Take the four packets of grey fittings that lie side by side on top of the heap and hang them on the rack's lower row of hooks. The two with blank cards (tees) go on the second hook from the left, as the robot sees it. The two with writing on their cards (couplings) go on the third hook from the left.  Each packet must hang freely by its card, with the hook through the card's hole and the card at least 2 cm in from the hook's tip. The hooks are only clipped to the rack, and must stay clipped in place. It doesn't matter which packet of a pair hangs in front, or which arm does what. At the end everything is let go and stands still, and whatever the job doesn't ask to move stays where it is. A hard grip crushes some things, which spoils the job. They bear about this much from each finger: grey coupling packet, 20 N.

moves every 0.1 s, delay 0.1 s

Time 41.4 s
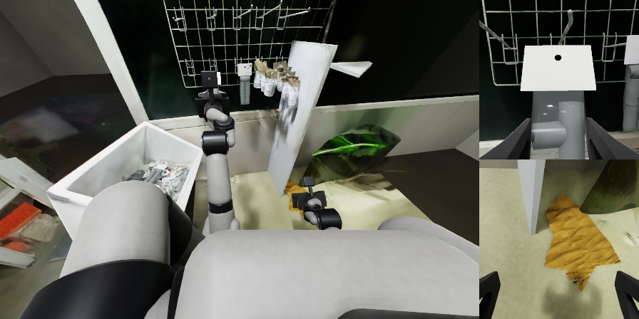C546 R577652340515566573598480498089e565609223 L476547384489487598599501512040e485605269

L506497502
L500503501
L499503501
L499503501
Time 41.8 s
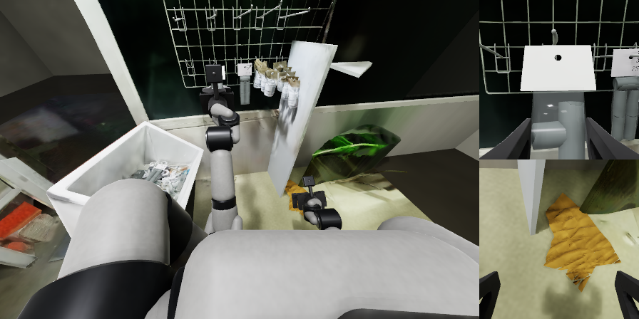C546 R577652340515566573598480498089e565609223 L480544384490485598599499510040e487604271

L500502501
L500502501
hold
hold
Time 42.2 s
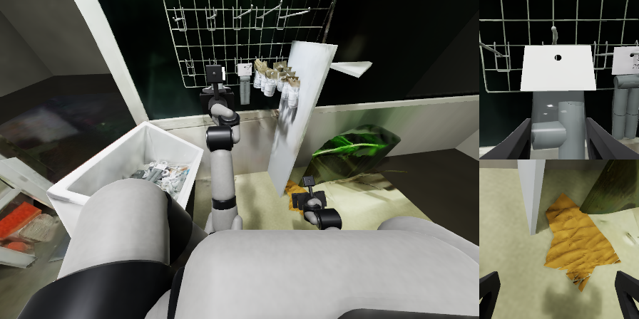C546 R577652340515566573598480498089e565609223 L480545384489486598599500511040e487603271

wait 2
L500498502503500500500
L499494504506499499500
L500492506508499498500
L500492506508499498500
L500493505508499498500e516498500
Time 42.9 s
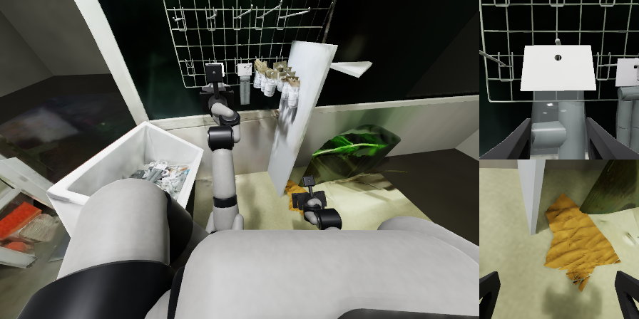C546 R577652340515566573598480498089e565609223 L479542386487479597599499513040e488603272

L500492505509499498500e518497500
L501495506507500499500
L502502508504501500500
L500501506503501501500
